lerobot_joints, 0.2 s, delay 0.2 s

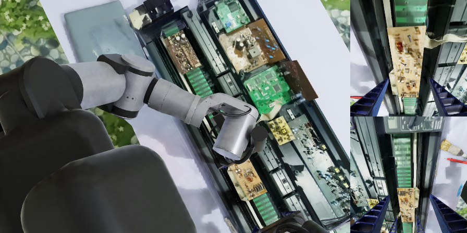R joints -25 -46 25 -106 -52 87 36, 333 -220 161, 7 9 -99, -100 0 -7, 77. L joints -42 11 -43 -76 34 78 -52, 352 -33 96, 8 -18 -98, 100 3 8, 78. Camera 151 -15 1227, 8 15 -99, 89 -45 0
{"right_j1.pos": -24.8, "right_j2.pos": -45.9, "right_j3.pos": 24.8, "right_j4.pos": -106.1, "right_j5.pos": -51.9, "right_j6.pos": 87.0, "right_j7.pos": 36.3, "right_grip.pos": 75, "left_j1.pos": -41.7, "left_j2.pos": 11.1, "left_j3.pos": -43.2, "left_j4.pos": -76.1, "left_j5.pos": 33.5, "left_j6.pos": 77.7, "left_j7.pos": -52.1, "left_grip.pos": 75}

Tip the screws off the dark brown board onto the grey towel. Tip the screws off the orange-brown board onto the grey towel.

{"right_j1.pos": -24.8, "right_j2.pos": -45.9, "right_j3.pos": 24.8, "right_j4.pos": -106.1, "right_j5.pos": -51.9, "right_j6.pos": 87.0, "right_j7.pos": 36.3, "right_grip.pos": 76, "left_j1.pos": -42.6, "left_j2.pos": 10.1, "left_j3.pos": -46.2, "left_j4.pos": -68.3, "left_j5.pos": 34.4, "left_j6.pos": 70.8, "left_j7.pos": -51.0, "left_grip.pos": 75}
